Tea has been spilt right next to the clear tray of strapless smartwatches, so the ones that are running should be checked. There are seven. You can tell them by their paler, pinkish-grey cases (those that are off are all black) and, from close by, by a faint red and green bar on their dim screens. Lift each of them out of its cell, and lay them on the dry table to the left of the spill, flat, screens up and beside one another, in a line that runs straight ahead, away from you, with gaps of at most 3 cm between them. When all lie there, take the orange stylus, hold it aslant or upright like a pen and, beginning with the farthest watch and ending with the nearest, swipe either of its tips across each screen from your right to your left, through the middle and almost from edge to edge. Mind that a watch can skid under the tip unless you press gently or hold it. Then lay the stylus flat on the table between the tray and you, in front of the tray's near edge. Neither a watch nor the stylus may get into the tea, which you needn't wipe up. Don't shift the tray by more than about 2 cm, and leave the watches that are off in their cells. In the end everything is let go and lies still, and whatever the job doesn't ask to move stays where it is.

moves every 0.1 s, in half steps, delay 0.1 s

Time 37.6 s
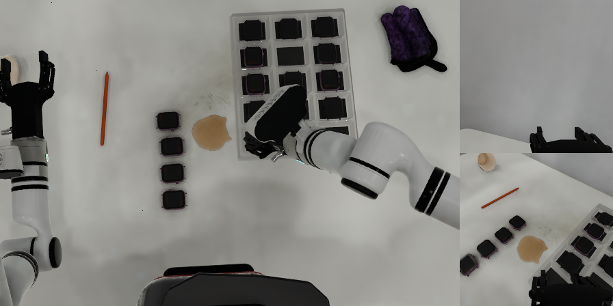C577 R518743321462585537570500571045e594662263 L416721346487501599597482513063e427677245

R540498531500524500500
R542502527500524498500
R553500541500532500500
R542502531500522500500
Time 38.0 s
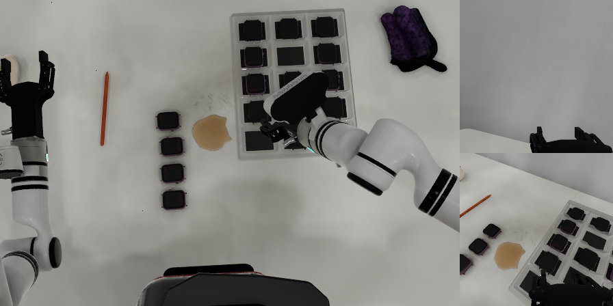C577 R526743328470585544583500556045e594663261 L416721346487501599597482513063e427677245

R542502529500524500500e491514487
R553498539500532500500e485518487
R542502527498524498500
R540502527498524500500
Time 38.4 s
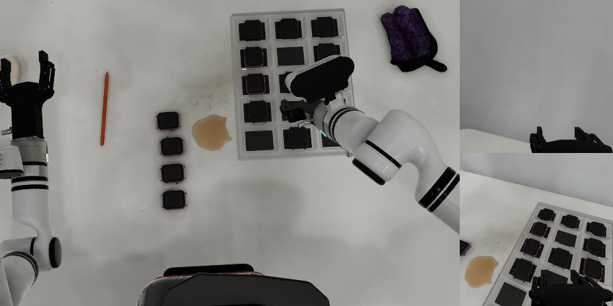C577 R536743335479585549592500539045e593665259 L416721346487501599597482513063e427677245

R547498537500528500500
R540498531502524498500
R530502524502520500500
R528502524500518500500
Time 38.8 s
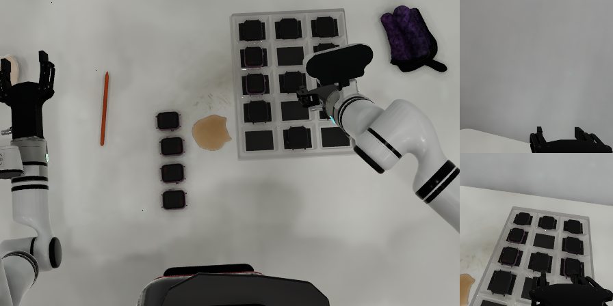C577 R544743340487585551597500524045e591666259 L416721346487501599597482513063e427677245

R528502522500516500500
R519500519502512500500e486508501
R517502515500510500500
R509502507500508500500
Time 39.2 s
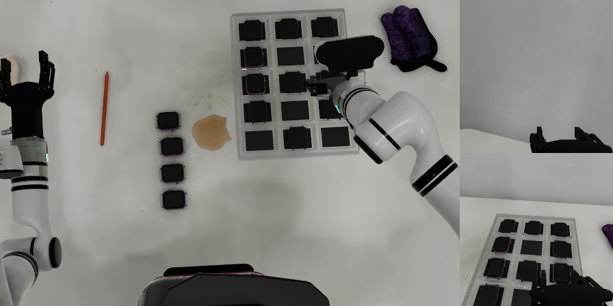C577 R549743345493585553599500513045e589667260 L416721346487501599597482513063e427677245

R508502505500506500500
R507504510500506500500
R513506511500508500500
R509504511502508500500
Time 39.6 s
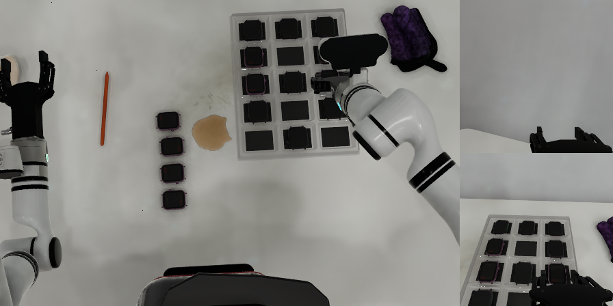C577 R551744346496585552600500509045e587667260 L416721346487501599597482513063e427677245

R509504509502508500500
R502502506
R500498504
R500498504
